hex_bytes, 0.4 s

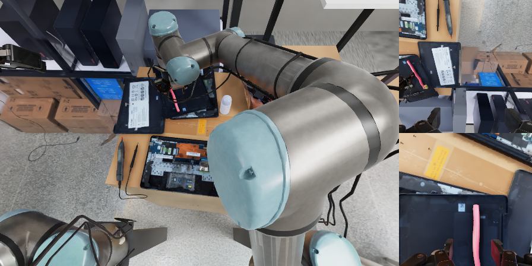R -95 684 475, 0 100 0, -96 0 -29, 56. L -373 339 299, -2 88 48, -100 -2 -1, 88. Camera 759, 0 92 40, 100 0 0

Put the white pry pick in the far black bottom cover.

BA046E7EB8018048145AF800800800800800800000
